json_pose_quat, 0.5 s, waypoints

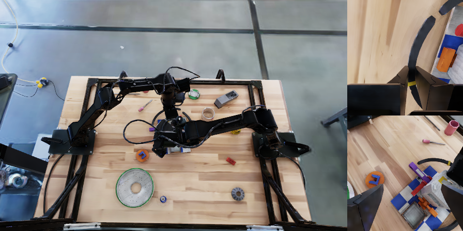R -9 50 173, 39 48 -79, 81 -58 5, 79. L 182 36 46, 0 0 -100, -96 -28 0, 9. Camera -314 6 1024, 42 0 -91, 1 -100 1
{"right": {"position": [-0.009, 0.050, 0.173], "rotation": [0.128, -0.837, -0.437, -0.302], "gripper": 0.079}, "left": {"position": [0.182, 0.036, 0.046], "rotation": [0.001, -0.800, 0.601, 0.001], "gripper": 0.009}}

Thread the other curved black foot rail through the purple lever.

{"right": {"gripper": 0.080}, "left": {"position": [0.180, 0.041, 0.047], "rotation": [-0.001, -0.810, 0.586, -0.001], "gripper": 0.000}}
